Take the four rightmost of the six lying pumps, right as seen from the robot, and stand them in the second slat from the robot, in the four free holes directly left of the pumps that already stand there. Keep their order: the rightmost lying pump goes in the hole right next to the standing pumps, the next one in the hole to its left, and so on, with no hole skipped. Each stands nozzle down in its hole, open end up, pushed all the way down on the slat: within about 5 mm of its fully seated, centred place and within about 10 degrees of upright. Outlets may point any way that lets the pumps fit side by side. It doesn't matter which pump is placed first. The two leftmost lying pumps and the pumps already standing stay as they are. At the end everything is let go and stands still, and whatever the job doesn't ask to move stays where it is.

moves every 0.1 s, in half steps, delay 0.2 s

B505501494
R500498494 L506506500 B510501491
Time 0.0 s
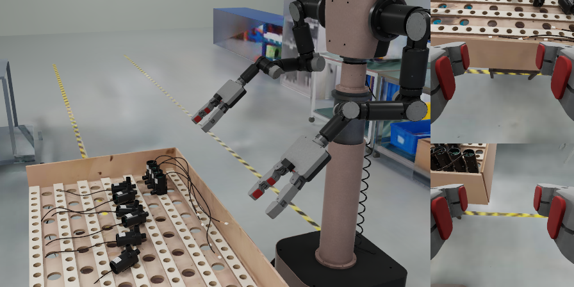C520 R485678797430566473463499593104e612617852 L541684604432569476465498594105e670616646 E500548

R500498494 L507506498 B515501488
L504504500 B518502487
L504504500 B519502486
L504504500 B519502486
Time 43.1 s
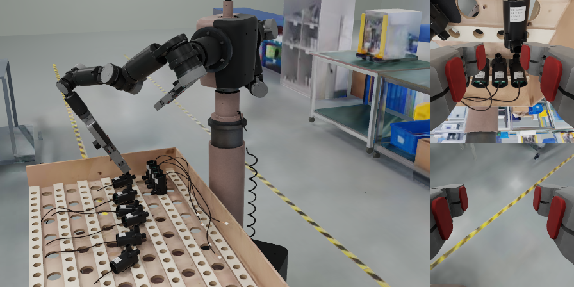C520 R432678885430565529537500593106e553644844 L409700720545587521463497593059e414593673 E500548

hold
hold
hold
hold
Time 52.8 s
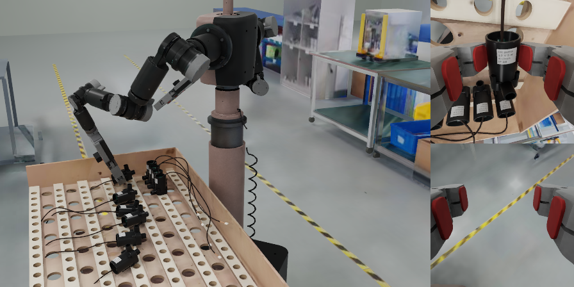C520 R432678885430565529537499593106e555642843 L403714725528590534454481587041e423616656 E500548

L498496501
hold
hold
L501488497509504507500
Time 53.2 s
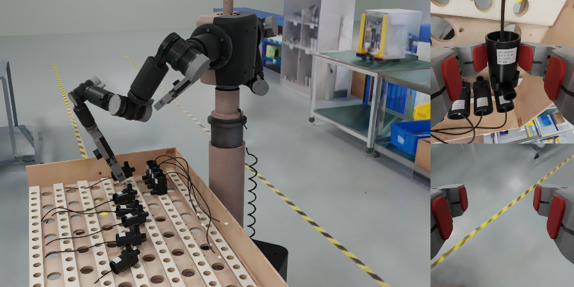C520 R432678885430565529537499593106e555642843 L403712725528590534455481587041e424617654 E500548

L505476496516508513500
L506476493517508514500
L507478491518508516500
L510478487521510519500
L509484490515508515500
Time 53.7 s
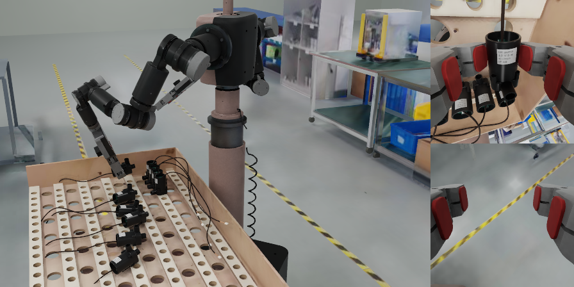C520 R433678886430565529538499593106e555642843 L403707726522588543462467586041e428622645 E500548

L512486488515506515500
L514482487520508522500
L513492486513506514500
L513492486513506516500
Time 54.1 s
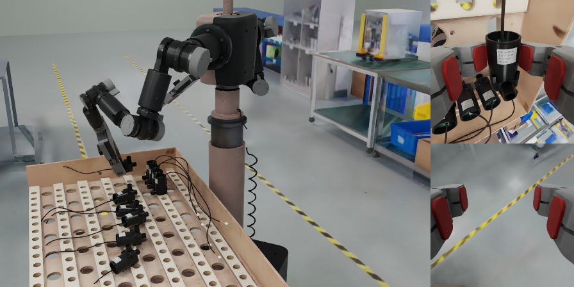C520 R433678886430565529538499593106e555642843 L405702724513583554473451583041e438628633 E500548

L514484487519506524500
L514494487511504515500
L516494487512504517500
L516486487518506527500
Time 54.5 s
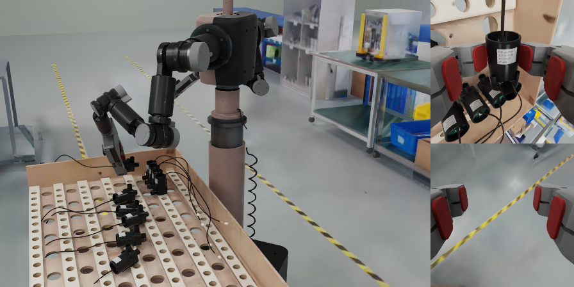C520 R433678886430565529538499593106e555642843 L408700721505578562484439578041e452631623 E500548

L518498486509502516500
L515498485509502516500
L516488487514506529500
L524492479515504531500e613492485
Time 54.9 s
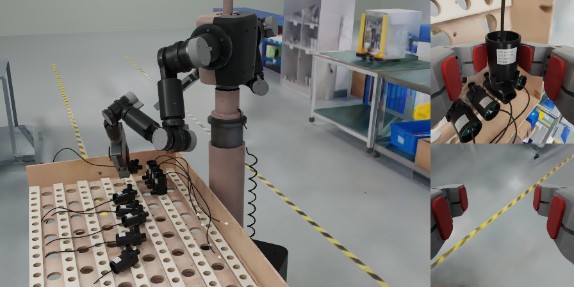C520 R432678885430565529537499593106e555642843 L410698718495572569497431572040e467632616 E500548

L524492479513504531500e611486490
L522494480512502532500
L522494480511502532500
L524496479510502533500
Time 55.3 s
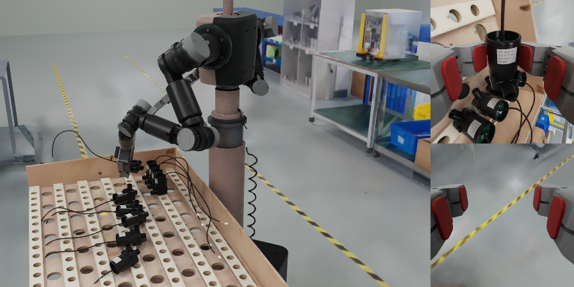C520 R432678885430565529538499593106e555642843 L414696716482561577519425564040e487630612 E500548

L524496479508502534500
L524496479505502533500
L521496478503504533500
L522496480501504534500
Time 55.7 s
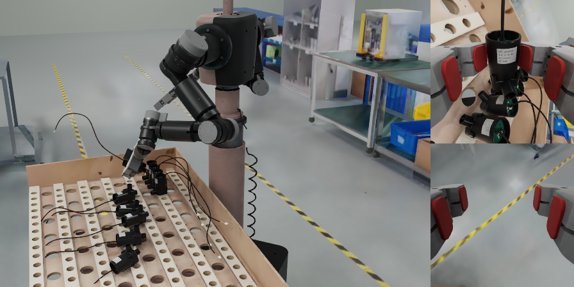C520 R432678885430565529537499593106e555642843 L418693712470549582541429557040e503623610 E500548

L519496479501502534500e546492532
L520496481500504535500
L517496480497504534500
L517496480497504534500
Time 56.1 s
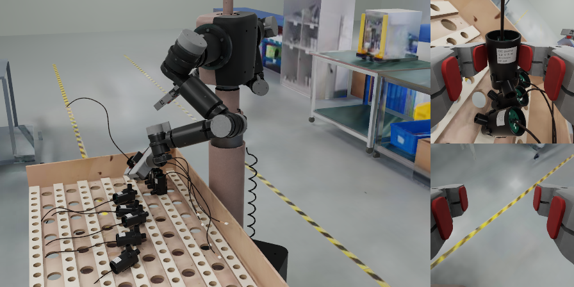C520 R432678885430565529537499593106e555642843 L423692709462539584561443555040e511620613 E500548

L519498479497506534500
L510500487497502519500
L508496488494502518500
L518496486493508529500
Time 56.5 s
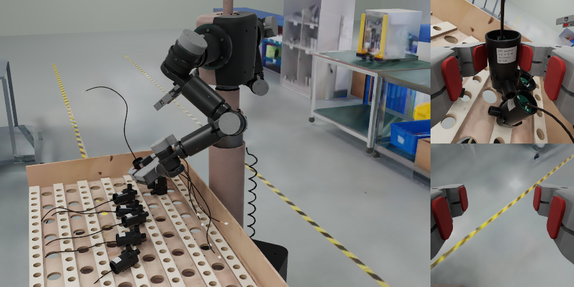C520 R432678885430565529537499593106e555642843 L429693704457532585575460553040e516620619 E500548

L512500488495506519500
L510498487494504518500
L517498484491508525500
L513500486493506518500
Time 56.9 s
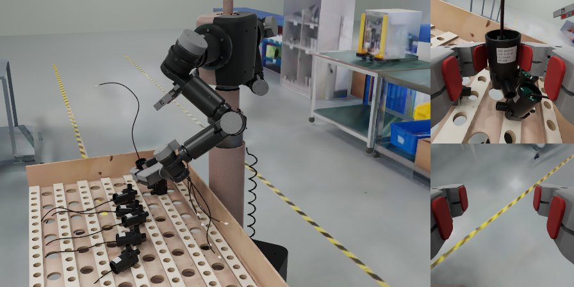C520 R432678885430565529537499593106e555642843 L432692702456528585583475551040e517620621 E500549

L513500486494506518500
L520498485492508523500
L517500484491508519500
L517500484494504511500
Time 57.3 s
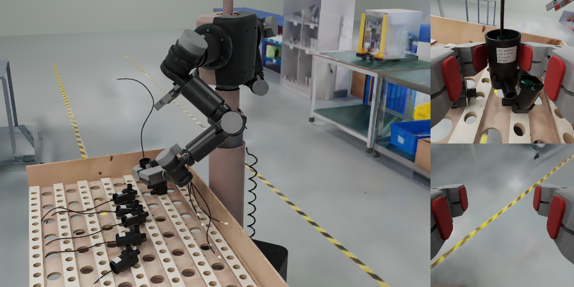C520 R432678885430565529537499593106e555642843 L435691699457526586588492547040e517621622 E500548

L521500482496502506500e506498508
L523502484498502505500
L520502485
L522504484
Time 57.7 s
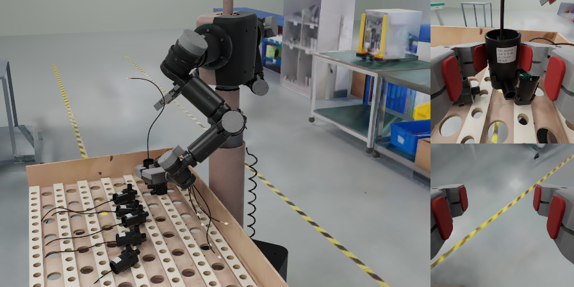C520 R432678885430565529537499593106e555642843 L439691696458525587590501543040e518620623 E500548

L522504484
L523506484
L523504484
L513502490
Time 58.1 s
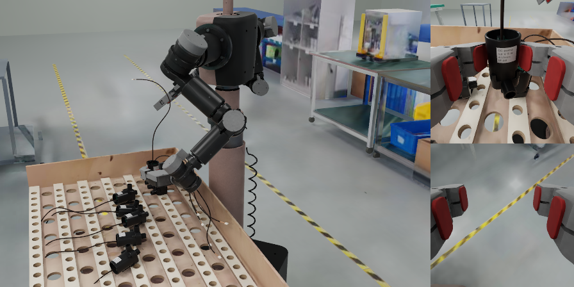C520 R432678885430565529537499593106e555642843 L443691693457525587590502543040e518620623 E500548

L515506494
L520508491
L521510489
L520510491
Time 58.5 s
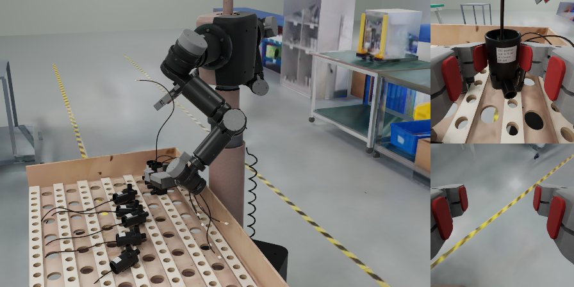C520 R432678885430565529537499593106e555642843 L447692691457525587590502543040e519619622 E500548

L515506494
L511510500
L508514503
L509514505
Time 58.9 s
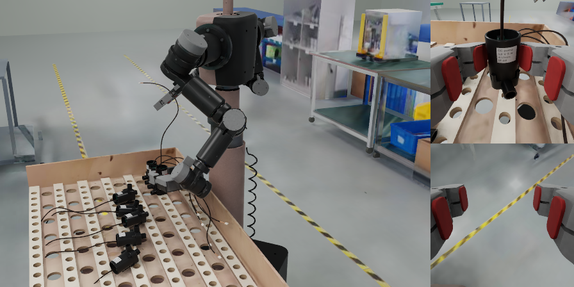C520 R432678885430565529537499593106e555642843 L452694690457525587590502543040e519619622 E500548

L507512506
L506510504
L506510504
L506510504
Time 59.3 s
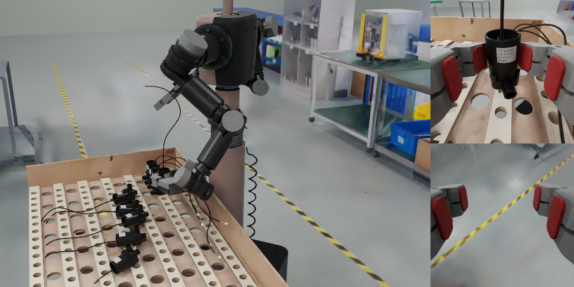C520 R432678885430565529537499593106e555642843 L454697690458526587590502543040e518620622 E500548

L503506503
L501506502
L499506503
L499506503
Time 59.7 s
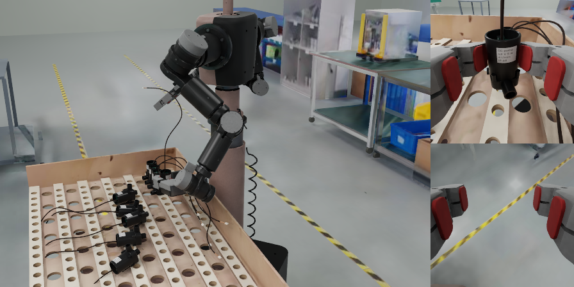C520 R432678885430565529537499593106e555642843 L455699690458526587590502543040e517621623 E500548

L499506503
L499506503
L499506503
L498506501
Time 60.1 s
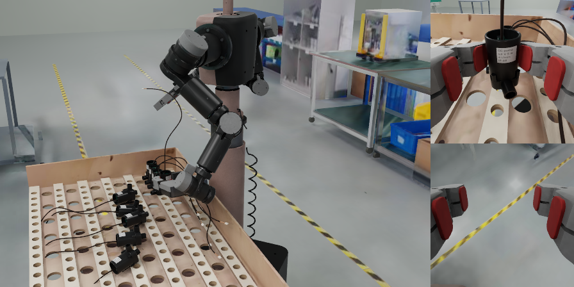C520 R432678885430565529537499593106e555642843 L455700691458526587590502543040e516622623 E500548

L498504501
L499504503
L499504503
L499504503
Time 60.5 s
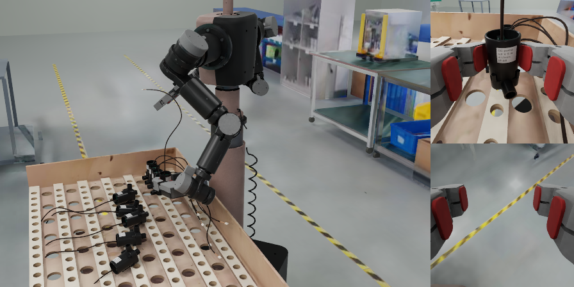C520 R432678885430565529537499593106e555642843 L454701692457526587590502544040e515623623 E500548

L499504503
L498504501
L498504501
L499506503
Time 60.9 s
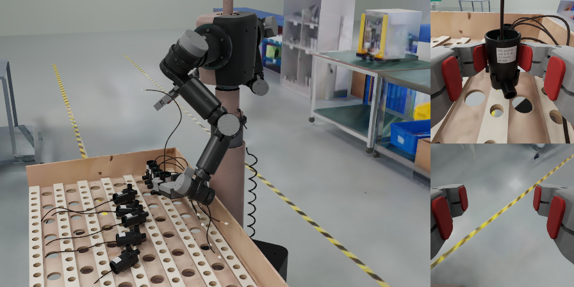C520 R432678885430565529537499593106e555642843 L454702692457526587590502544040e514623624 E500548

L499504503
L500502500
Le499504509
Le500504511
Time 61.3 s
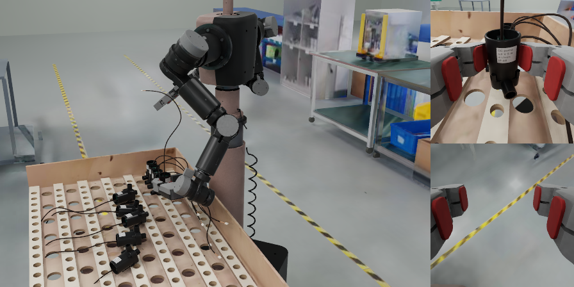C520 R432678885430565529537499593106e555642843 L454703692457525587590502544040e514624624 E500548

hold
hold
hold
hold
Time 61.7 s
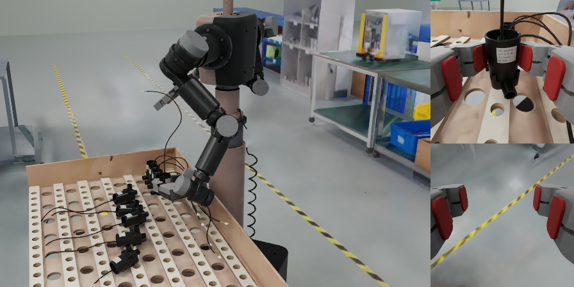C520 R432678885430565529537499593106e555642843 L454703692458526587590502543040e513625625 E500548

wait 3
L496502506496502502500
L491504510493502503500
L491504510493502503500
L495506509493502503500
L498504505
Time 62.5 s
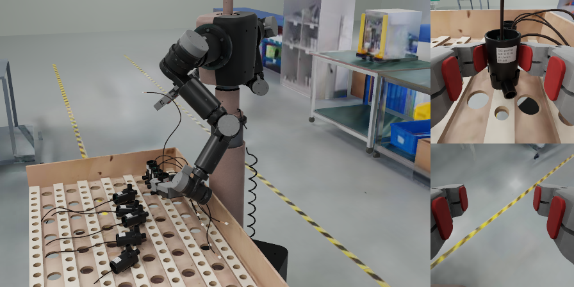C520 R432678885430565529537499593106e555642843 L452704693458528586590505542040e515624626 E500548

L499506503
L499510503
L499508503
L498506501
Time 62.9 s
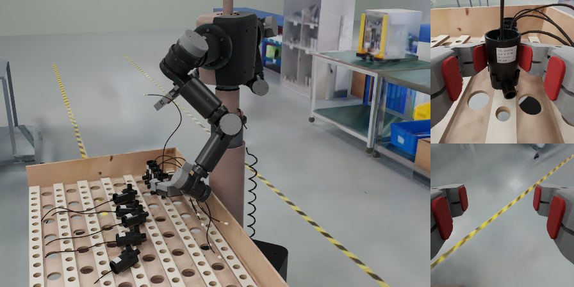C520 R432678885430565529537499593106e555642843 L452706694458530586591507542040e516624627 E500548

L498508501
L500508500
L500506500
L500506500
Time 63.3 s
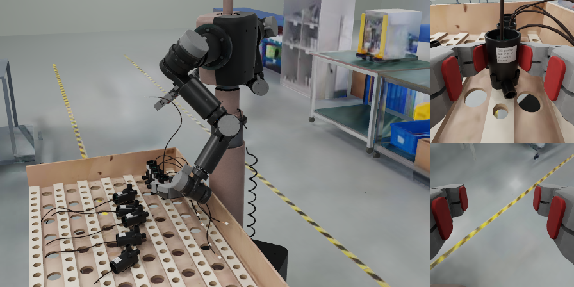C520 R432678885430565529537499593106e555642843 L452707695458530586591507542040e515625627 E500548

L500504500
L500504500
L499504498
L499504498
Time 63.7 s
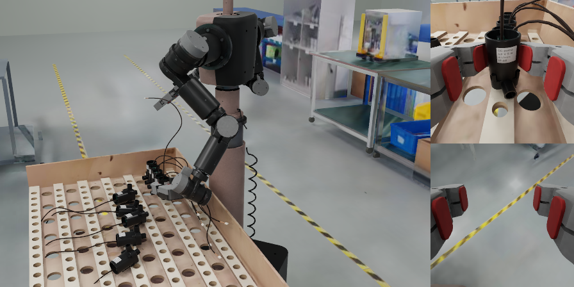C520 R432678885430565529537499593106e555642843 L452709695458530586591507542040e513626627 E500548

L500504500
L500504500
L500504500
L500504500
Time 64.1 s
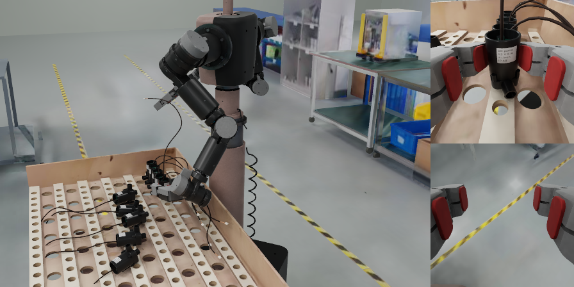C520 R432678885430565529537499593106e555642843 L452710694458530586591507542040e512626627 E500548

L498504501
L500504500e494506511
L500504500e494508511
L497504499
